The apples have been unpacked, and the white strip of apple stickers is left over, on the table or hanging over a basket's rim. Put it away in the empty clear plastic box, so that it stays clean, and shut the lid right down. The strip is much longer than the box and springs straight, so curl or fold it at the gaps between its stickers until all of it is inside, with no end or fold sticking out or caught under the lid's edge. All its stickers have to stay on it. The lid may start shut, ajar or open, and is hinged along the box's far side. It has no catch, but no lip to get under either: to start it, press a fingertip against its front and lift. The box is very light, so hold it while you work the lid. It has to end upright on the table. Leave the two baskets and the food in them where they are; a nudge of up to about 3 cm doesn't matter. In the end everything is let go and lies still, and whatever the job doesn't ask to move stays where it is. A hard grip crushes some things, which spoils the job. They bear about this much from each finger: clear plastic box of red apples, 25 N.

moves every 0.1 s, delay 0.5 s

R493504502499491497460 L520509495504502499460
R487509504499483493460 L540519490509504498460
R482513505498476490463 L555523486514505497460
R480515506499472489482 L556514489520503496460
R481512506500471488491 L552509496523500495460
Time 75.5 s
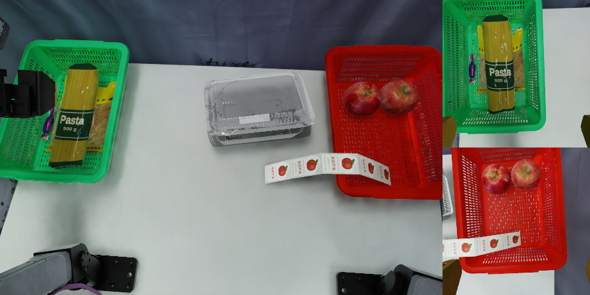C571 R594605296501589546600503492093 L419603309504589546600500491093

R482511507501471487500 L552510501523498494476
R482510507502471486500 L552512502523497493494
R482510507502470486500 L552510503523495492500
R483510506501470486500 L551509505524494490500
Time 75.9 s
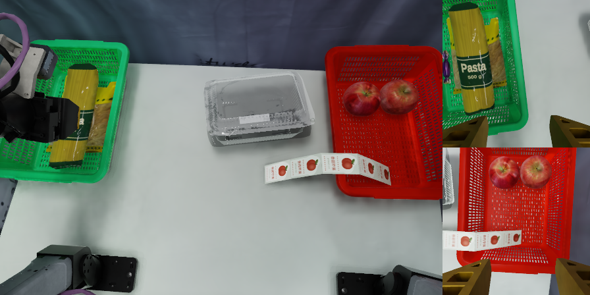C571 R590608297498590544600499507042 L433614303510588546598499481034

R483510506501470487500 L551508507524494489500
R482511507501470487500 L550510510523494488500
R482514507500471487500 L551511511522494487500
R482515508500471487500 L552516514520494488500
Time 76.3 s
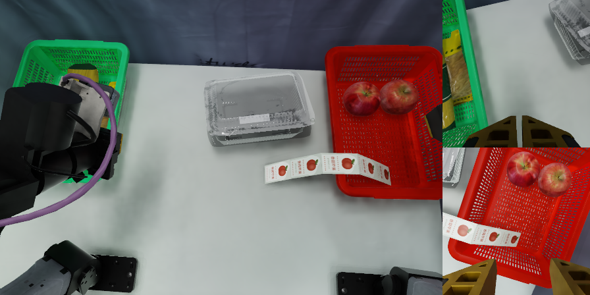C571 R584613299494591541594491532037 L450623297517582555595501470000

R482516508499471487500 L554519515519495488500
R482516508499470487500 L554521516518496487500
R482516508499470487500 L555519516518497486500
R482516507499470487500 L552514515517498485500
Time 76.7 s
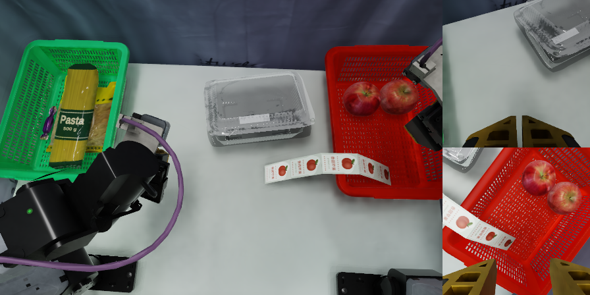C571 R576616300493592539576480562037 L470634293523570567593504464000

R482516507499470487500 L549511513516498485500
R482516507499470487500 L538501512513498486500
R482517506499470487500 L529494510511498488500
R484516506498472487500 L517487508509497490500
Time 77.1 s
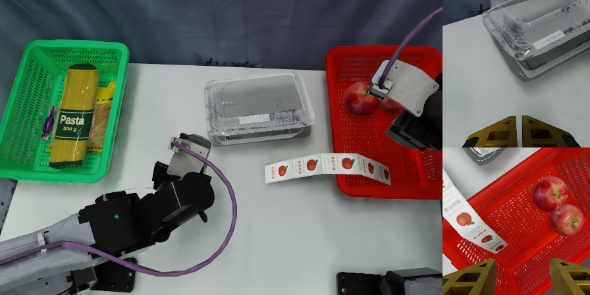C571 R569621302492593536552474581037 L485649294525562574592508462000

R485515505498474488500 L510486506508497493500
R490511504499480491500 L506487505506498496500
R493508503500485493500 L503490504505498497500
R497504501500491495500 L502493504504498499500
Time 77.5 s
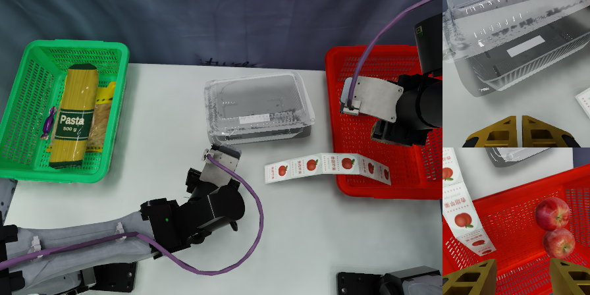C571 R563625304492594532523470593037 L498659296530554579592505461000

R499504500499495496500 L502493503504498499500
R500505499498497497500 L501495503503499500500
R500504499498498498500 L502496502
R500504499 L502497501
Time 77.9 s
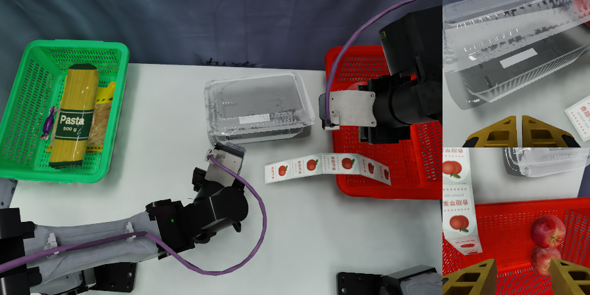C571 R558629305494595529498471596037 L501658297533549581593501462000

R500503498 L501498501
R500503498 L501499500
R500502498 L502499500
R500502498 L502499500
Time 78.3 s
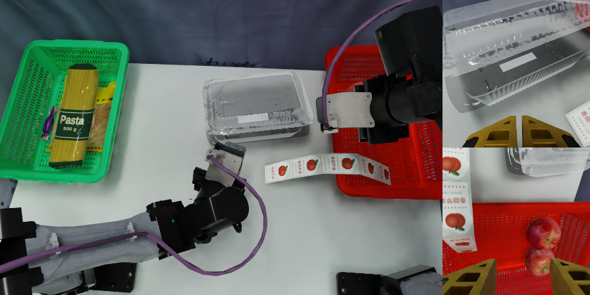C571 R558629306494595530493470595037 L501657297532547582593501463000

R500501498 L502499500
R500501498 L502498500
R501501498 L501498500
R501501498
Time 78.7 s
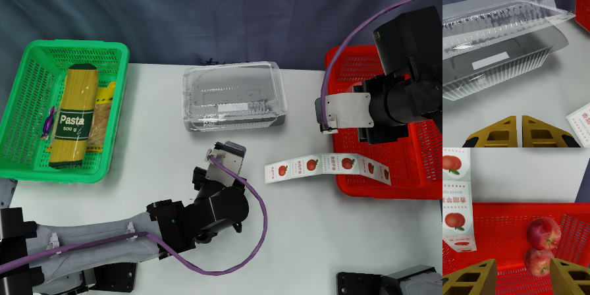C571 R558629306495596529491470595037 L501656298532546583593502463000

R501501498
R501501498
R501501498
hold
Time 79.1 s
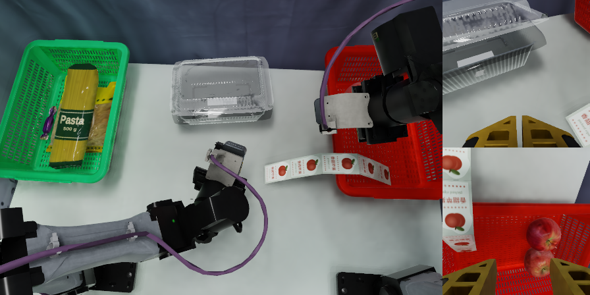C571 R557630306495596529491471595037 L502656298532546583593502463000

R482504503501501500500 L483502509
R464508508501502500500 L466504519
R449512512502504500500 L451506526
R446510519504508502500 L447504528500502498500
R450501524508511503500 L458500522501506496500
R453494527511512505500 L467498518501508496500
R465491524510511505500 L480497511501509496500
R475491521509509505500 L490496506501509496500
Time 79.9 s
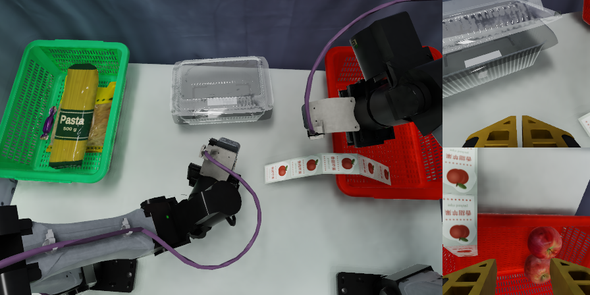C571 R553631305496596527487472595037 L498657300531546583593503464000

R486489517507508505500 L500496500501509496500
R490488515507506505500 L503497496501508497500
R492487513507505504500 L503497496501506497500
R492488513506504504500 L501497496501504497500
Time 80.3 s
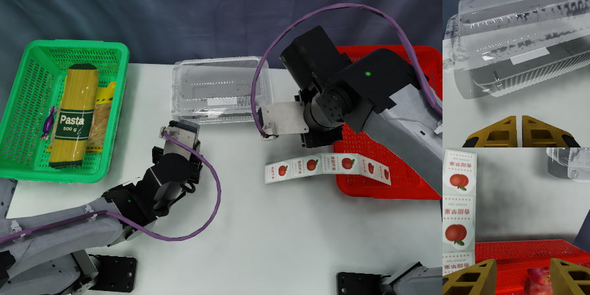C571 R535639307499597525488475596037 L477660311525548584595503469000

R492488512506503504500 L500497496501503497500
R492489512506503504500 L500497496501503497500
R494491510505502503500 L500497497501502497500
R495495507503502502500 L501497499
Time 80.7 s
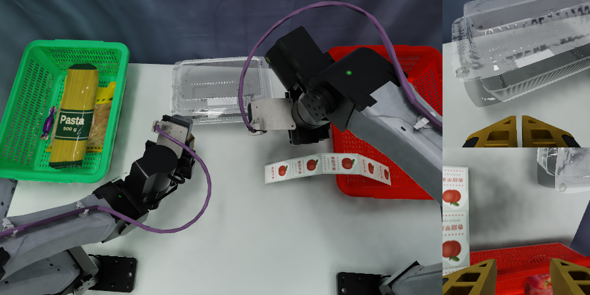C571 R533639309500596527492473596037 L476659313529548583594503465000

R497497504 L501499500
R499499502
R500500500
hold
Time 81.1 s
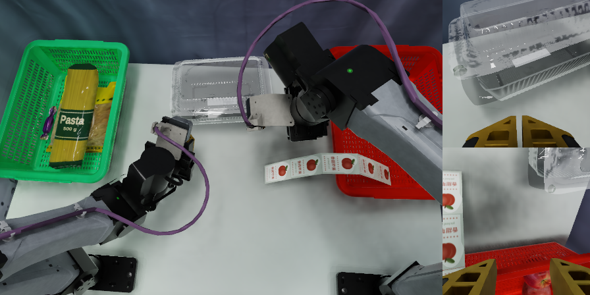C571 R531637311499595530495470595037 L476659312532547582593502463000

hold
L500501507
L501502515
L504502521
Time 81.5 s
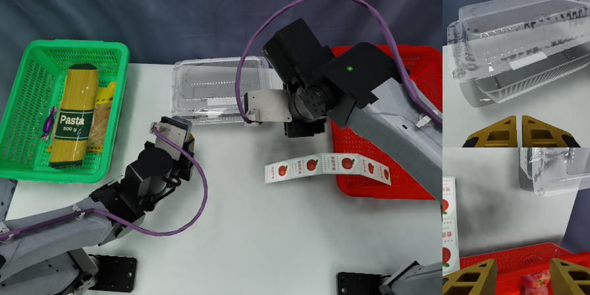C571 R530636312498595532497468595037 L476658312533546582593500462000

L509501525
L513497526
L513495527
L511497519
L509498511
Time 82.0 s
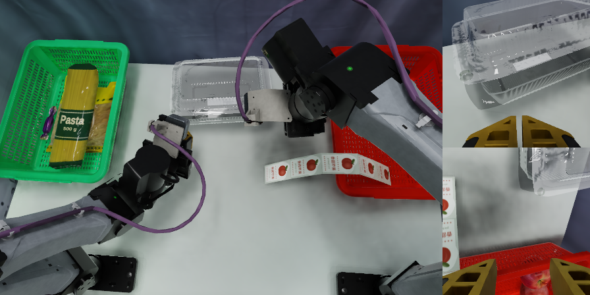C571 R530636312498595532497468595037 L475659313532546583593500464000

L507489508
L505480509
L504472512
L503467512
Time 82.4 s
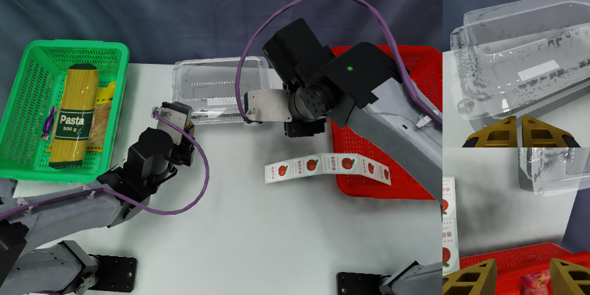C571 R530636312498595532497468595037 L476660320532546583593500464000

L502470512
L501475511497501503500
R492509499 L501478512496502503500
R483518499 L501478513496502503500
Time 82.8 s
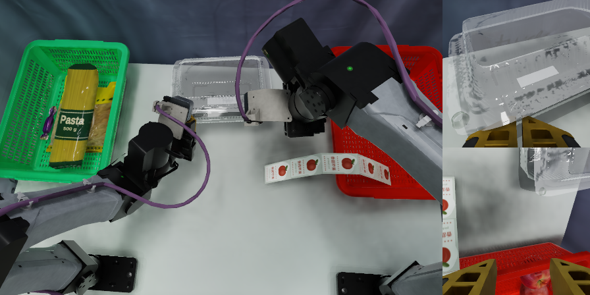C571 R530636312498595532497468595037 L477657323533545583593500463000

R477526502 L501478515496502503500
R476531506499501500500 L501477515497502502500
R480533512497502500500 L502485510497502502500
R482532515496502500500 L502493504497502502500
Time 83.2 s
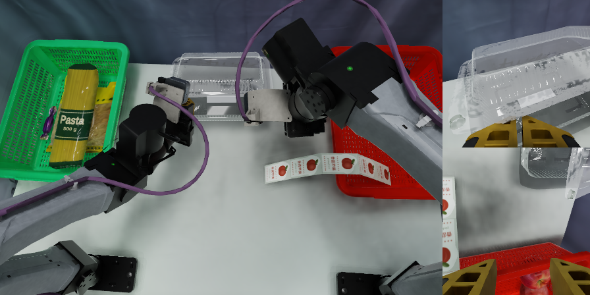C571 R530636312498595532497468595037 L477646327533543584593499464000

R482526517497502501500 L503500499497502502500
R481518517498501503500 L503500499497501502500
R483513513499501503500 L502498500
R488508508499501503500 L502498500
